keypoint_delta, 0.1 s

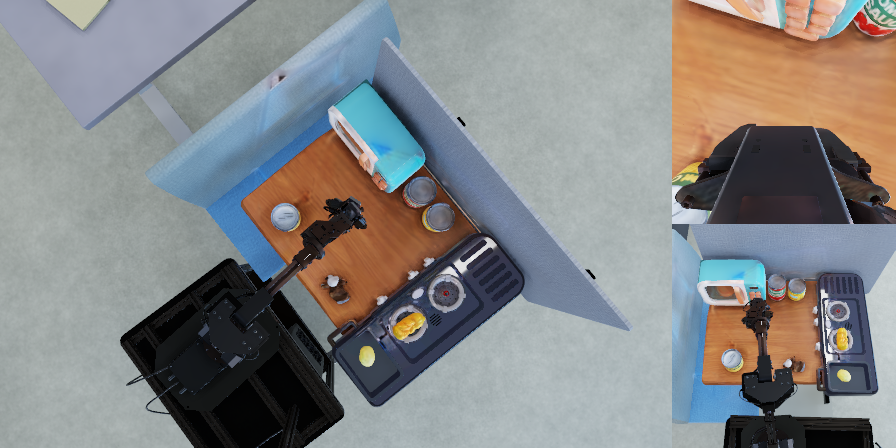R 29 1022 73, 11 98 19, 82 1 -57, 44. Camera 1112, 0 100 5, 100 0 0

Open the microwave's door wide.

R492498530514499503501498502
